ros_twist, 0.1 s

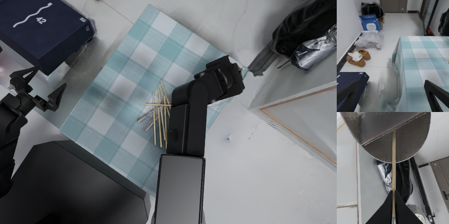R 738 -251 247, 66 -30 -69, 56 81 18, 3. L 441 220 176, 93 -2 -37, -2 -100 0, 99. Camera 486 -180 936, 8 5 -100, 53 -85 0

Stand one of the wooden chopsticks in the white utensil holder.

right_twist: {linear: {x: -0.003, y: 0.013, z: -0.080}, angular: {x: 0.01, y: 0.03, z: -0.01}}
right_gripper: {position: 0.000}
left_twist: {linear: {x: 0.000, y: 0.000, z: 0.000}, angular: {x: 0.00, y: 0.00, z: 0.00}}
left_gripper: {position: 0.099}
